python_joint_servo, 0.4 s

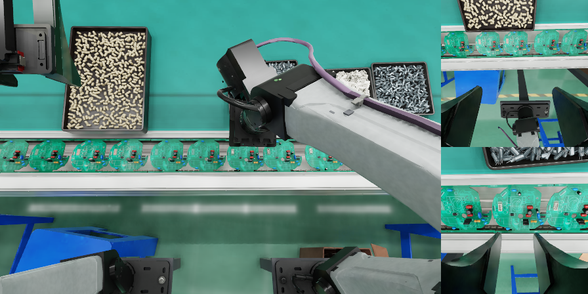R joints 31 90 62 -41 11 30, 281 -57 84, 39 2 -92, -1 -100 -2, 39. L joints 11 85 109 -88 6 10, 272 250 308, 46 -2 -89, -1 -100 1, 87. Camera 55 6 558, 41 0 -91, 0 -100 0
right.servo_j([0.547, 1.564, 1.074, -0.724, 0.190, 0.524])
right.gripper.move(0.039)
left.servo_j([0.192, 1.485, 1.907, -1.527, 0.106, 0.178])
left.gripper.move(0.087)

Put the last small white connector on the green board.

right.servo_j([0.534, 1.536, 1.080, -0.759, 0.178, 0.504])
right.gripper.move(0.040)
